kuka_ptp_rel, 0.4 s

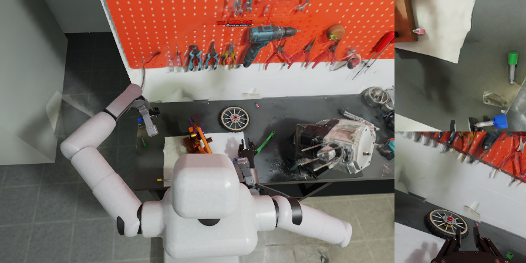R joints -21 56 -43 -119 4 -8 -61, 373 -220 115, 100 1 6, -2 -92 39, 22. L joints -98 40 118 -68 15 -40 -44, 554 226 81, 22 -17 -96, -27 94 -22, 24. Camera -117 42 1152, 47 -3 -88, -5 -100 1

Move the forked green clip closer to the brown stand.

R: PTP_REL {A1 -1.52, A2 -6.78, A3 4.97, A4 -4.08, A5 11.14, A6 7.11, A7 -3.29}
R: GRIP(21.4)
L: PTP_REL {A1 3.69, A2 -1.31, A3 -2.50, A4 6.12, A5 25.85, A6 -6.92, A7 15.91}
L: GRIP(25.9)
